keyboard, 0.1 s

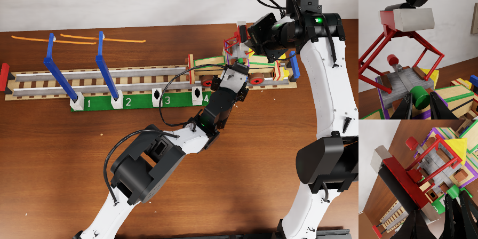R 182 651 483, -41 79 46, 52 62 -59, 0. L 170 737 464, 41 -3 91, 91 1 -41, 18. Camera 899, 0 93 37, 100 0 0

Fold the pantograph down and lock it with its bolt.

L> x7
